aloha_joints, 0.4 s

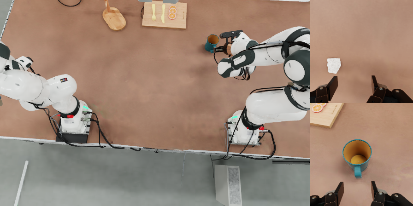R joints -7 -2 34 -167 17 199 -4, 440 -361 141, 54 14 -83, 25 -97 -1, 53. L joints 30 -16 41 -173 36 159 20, 141 798 75, -2 3 -100, 28 -96 -4, 64. Camera -276 13 1204, 29 2 -96, 7 -100 0
[0.519, -0.273, 0.709, -3.012, 0.626, 2.779, 0.350, 0.72, -0.119, -0.029, 0.591, -2.921, 0.297, 3.481, -0.070, 0.60]

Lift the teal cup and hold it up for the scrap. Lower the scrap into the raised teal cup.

[0.804, -0.124, 0.400, -2.908, 0.275, 2.807, 0.691, 0.72, -0.119, -0.029, 0.591, -2.921, 0.297, 3.481, -0.070, 0.61]
